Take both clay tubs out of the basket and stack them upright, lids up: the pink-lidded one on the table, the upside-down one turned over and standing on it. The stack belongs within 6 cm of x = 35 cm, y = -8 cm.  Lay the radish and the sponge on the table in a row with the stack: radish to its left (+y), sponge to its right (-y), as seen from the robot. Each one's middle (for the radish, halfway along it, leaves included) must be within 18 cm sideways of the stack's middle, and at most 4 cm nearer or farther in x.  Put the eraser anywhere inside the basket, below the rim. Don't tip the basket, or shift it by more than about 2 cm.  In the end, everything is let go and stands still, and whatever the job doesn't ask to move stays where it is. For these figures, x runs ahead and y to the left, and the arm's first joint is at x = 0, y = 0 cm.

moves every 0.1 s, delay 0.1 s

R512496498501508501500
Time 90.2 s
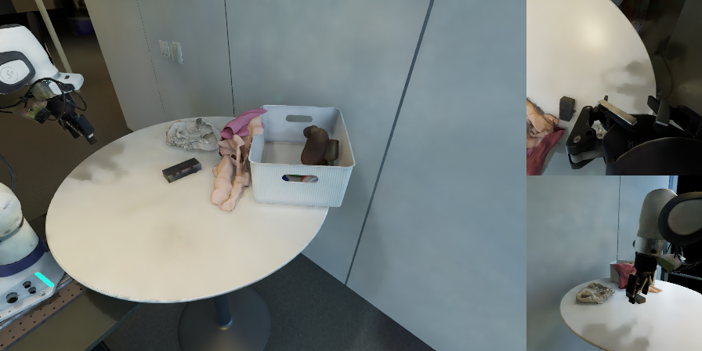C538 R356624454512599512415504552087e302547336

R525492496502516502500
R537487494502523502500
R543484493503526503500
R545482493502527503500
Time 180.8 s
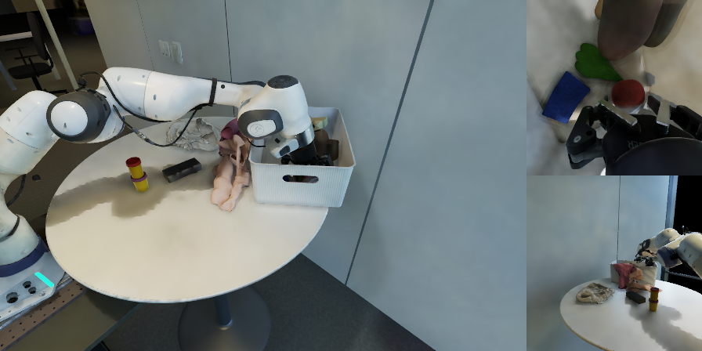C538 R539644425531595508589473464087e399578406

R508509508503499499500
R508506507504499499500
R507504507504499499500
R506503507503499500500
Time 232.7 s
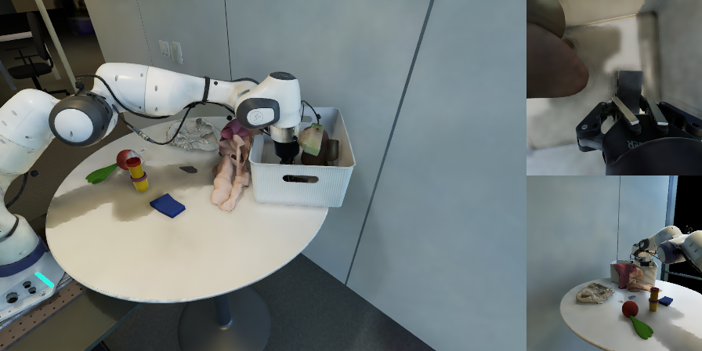C538 R521651432509600496474499404047e398576405

R502505502
R501505502
R501505502
R501505502
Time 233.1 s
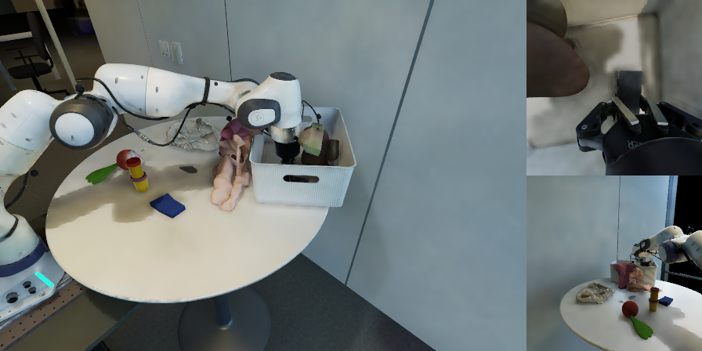C538 R522651432509600497475500403047e399577404

R501505502
R501505502
R501505502
R501505502
R501505502500502499523
R501505502500502499523
R501505502500502499523
R501503502501502499516
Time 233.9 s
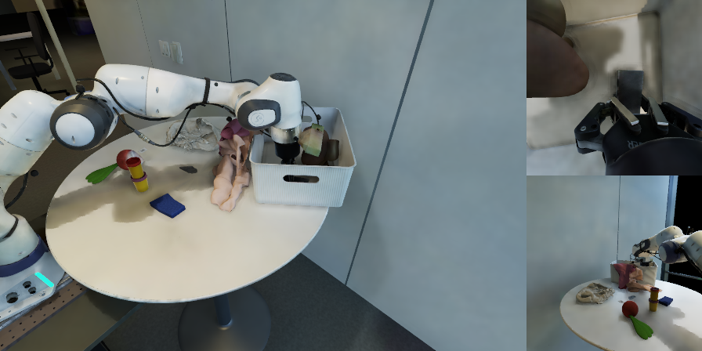C538 R521652432509600497475499403058e399577404

R502496502501502498507
R501492502
R500492502
R500492502
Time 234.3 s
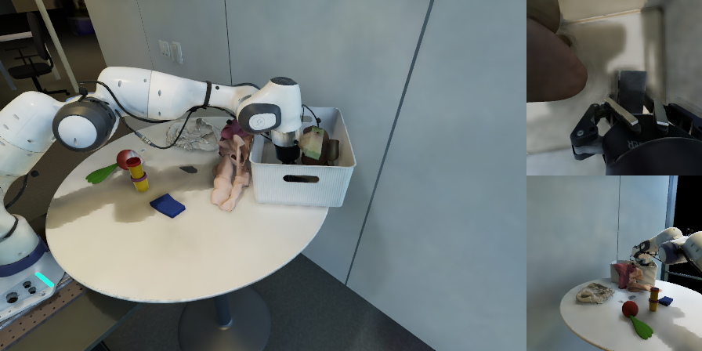C538 R522654432509600497475499403069e399578404

R500492502
R500492501
R500492501
R500492501
R498469502
R496447503501502497500
R492426504502501496518
R486413503502501496518
R484431502502501498515
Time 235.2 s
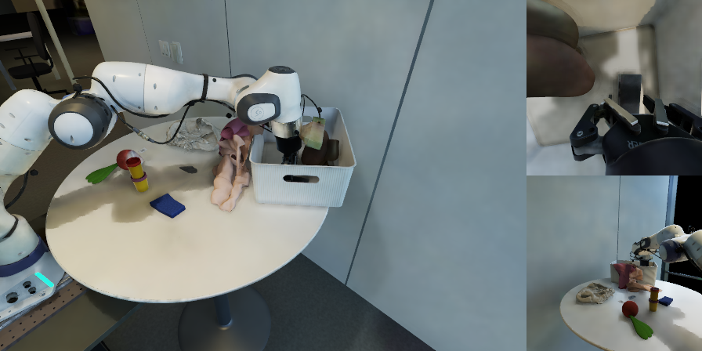C538 R524644433514599498474501403077e398575403

R481433502502501497505
R481434502502501496500
R479429502502501495500e471457487
R477423502502501493500e468455486
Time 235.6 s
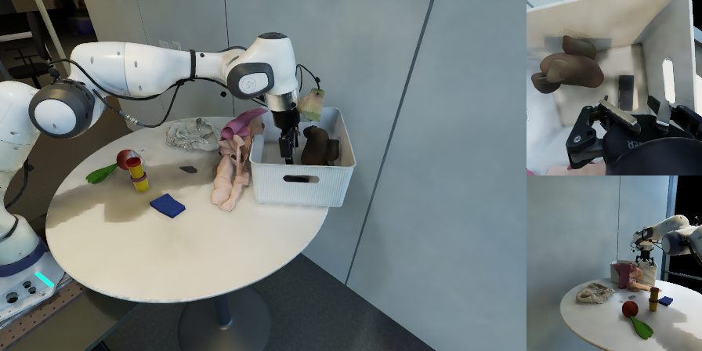C538 R523624433520598500475505403087e393567401

R478442501502501496500
R480464499
R483485497
R487497496
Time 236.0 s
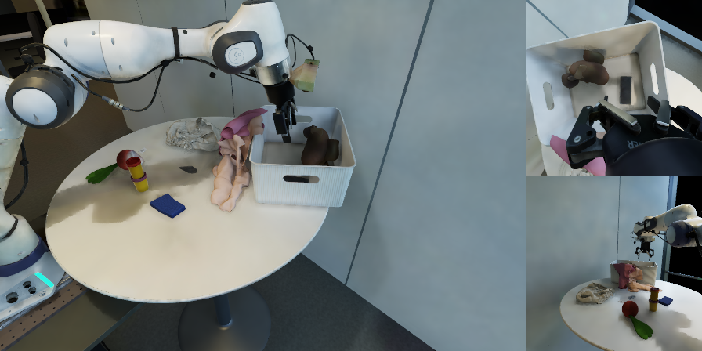C538 R521607435526596501476508403087e388560399

R489499496
R490496497
R491494497
R491493498
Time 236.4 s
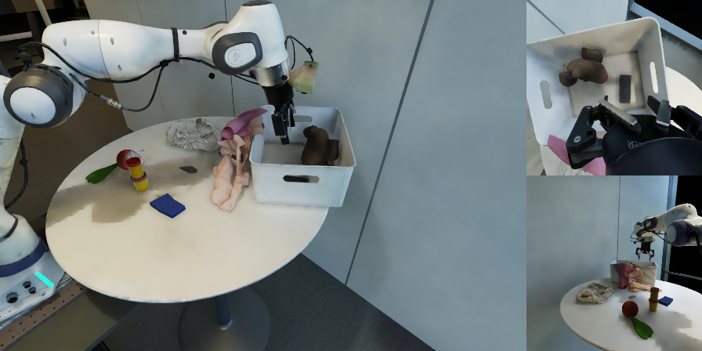C538 R520609434525597501475508403087e388559399

R491493498
R491492498
R491492498
R492492498
R492494498
R493495498
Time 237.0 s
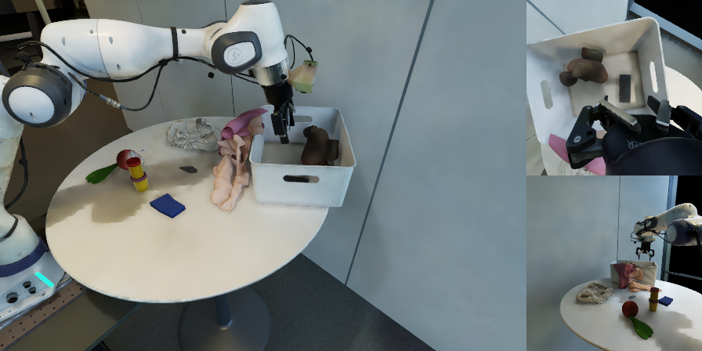C538 R519608434525597501475508403087e388558399

R493495498
R493495498
R493494498
R493494498
R493494498
R493494498
R493495498
R494495498
R495497498
R496498499
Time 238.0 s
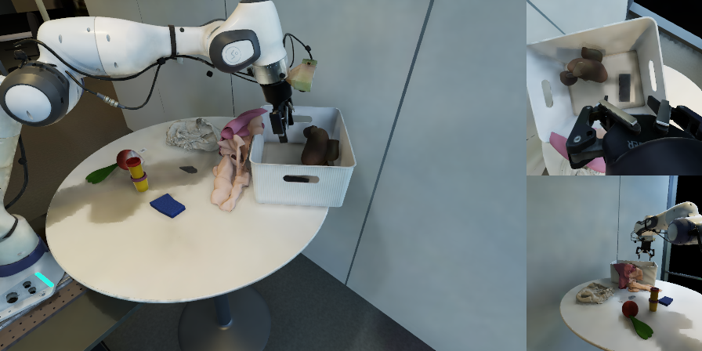C538 R518607434525597501475508404087e387557398

R497499499
R498500499
R498499499
R498499499
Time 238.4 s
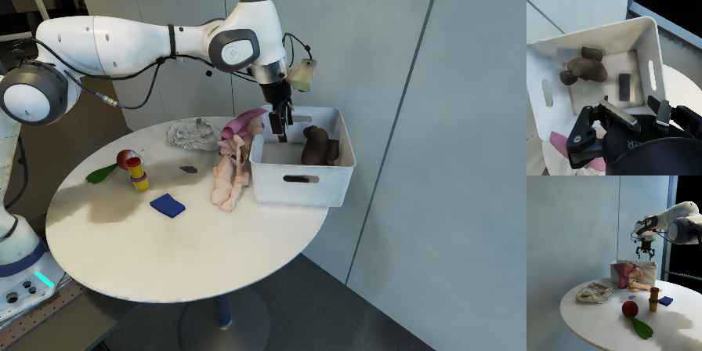C538 R518607434525597501475508404087e386557398

R498499499
R498499499
R498499499
R498499499
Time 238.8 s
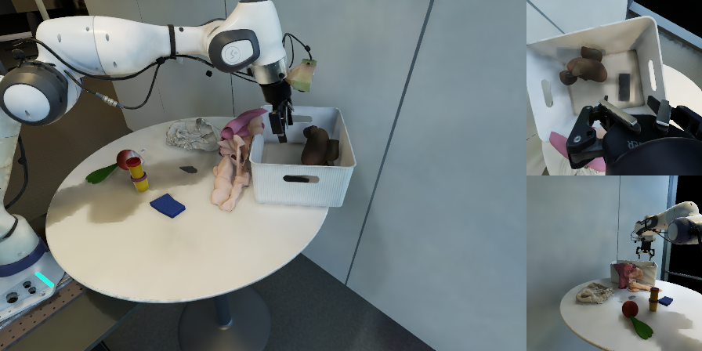C538 R518607434525597501475508404087e386557398

R498499499
R498499500
R499499500
hold
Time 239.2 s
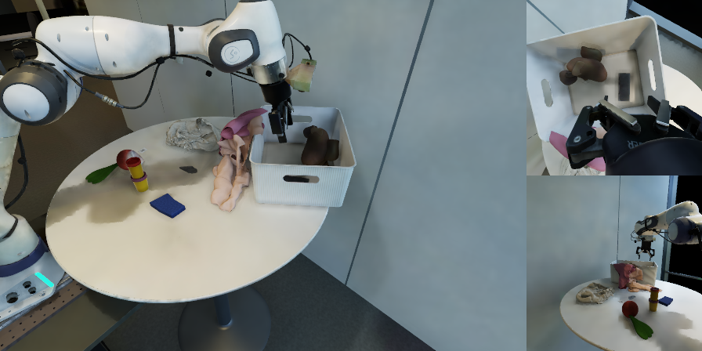C538 R518607434525597501474508404087e386557398

hold
hold
hold
hold
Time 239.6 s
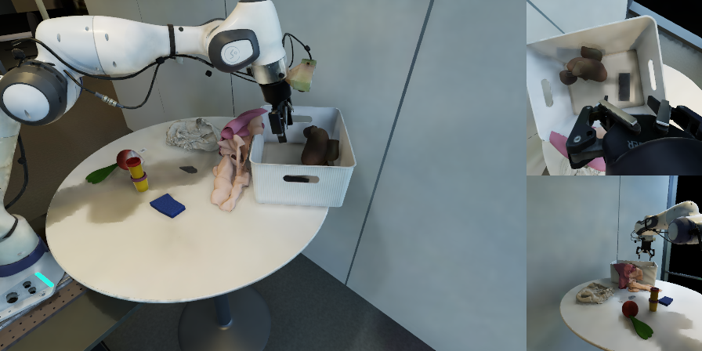C538 R518607434525597501474508404087e386557398

done
